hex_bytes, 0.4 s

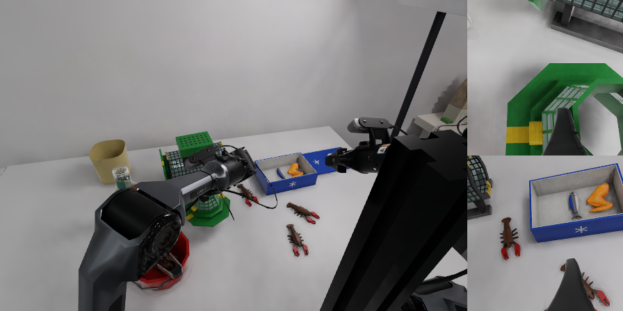R 264 398 507, -31 61 73, 95 19 24, 56. L -80 518 529, -42 78 47, 75 0 67, 50. Camera 650, 0 60 80, 100 0 0

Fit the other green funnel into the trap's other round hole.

8934CAB32983749A2FA7569DA137B14D34B970C915
